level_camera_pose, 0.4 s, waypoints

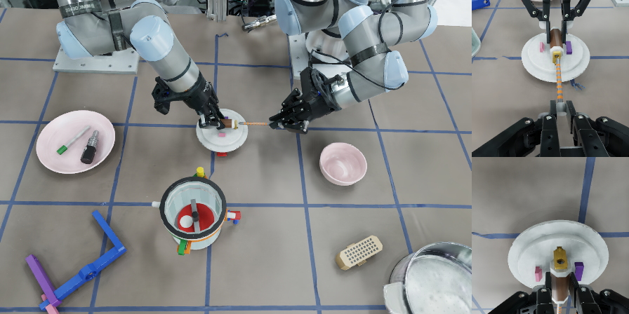R -3 725 527, 45 89 1, -2 0 100, 23. L 142 723 529, -74 67 0, -1 -1 100, 16. Camera 801, 5 86 50, 100 -5 0
R499681382545589501498500600023 L536681382426567500499499600016

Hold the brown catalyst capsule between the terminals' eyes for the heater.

R499681382546589501499500600000 L534681382427568499498499600000
